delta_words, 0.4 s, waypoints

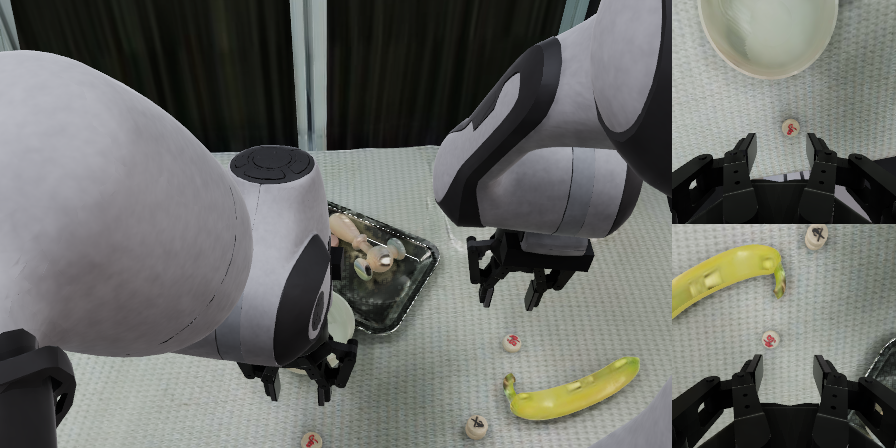R 218 716 549, -5 100 -7, -100 -5 6, 46. L -42 718 417, 3 100 -6, 99 -4 -13, 46. Camera 816, 0 73 68, 100 0 0

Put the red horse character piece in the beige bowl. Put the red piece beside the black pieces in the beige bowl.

R right 19 down 12 near 8 tipaway 4 tipright 3 close 1 L right 13 down 15 near 19 tipaway 3 tipleft 2 close 1
